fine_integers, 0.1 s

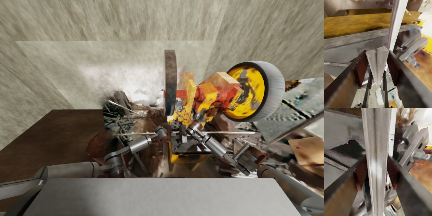R 550 -180 65, 46 5 -89, 89 1 46, 30. L 549 -98 66, 36 -42 -83, 92 1 39, 30. Base. Camera 58 0 886, 74 0 -68, 0 -100 0
55046,-18045,6542,19449,19955,5293,2996,54924,-9771,6606,18735,17362,-291,3020,0,0,0

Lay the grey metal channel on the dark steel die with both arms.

55068,-18220,6557,19449,19955,5293,1540,54952,-9946,6628,18739,17349,-287,1472,-1,-9,5
